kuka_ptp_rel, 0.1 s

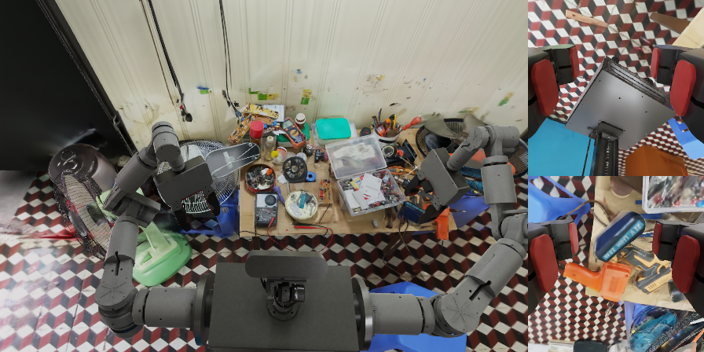R joints 2 42 24 -54 75 111 -101, 469 -569 141, 0 0 -100, 97 23 0, 106. L joints -158 -76 135 -91 -77 126 -101, 377 304 173, -16 -10 -98, 51 -86 0, 106. Camera -133 34 1333, 52 2 -85, 3 -100 -1

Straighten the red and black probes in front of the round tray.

R: PTP_REL {A1 -0.04, A2 -0.03, A3 -0.01, A4 0.03, A5 -0.01, A6 -0.08, A7 -0.18}
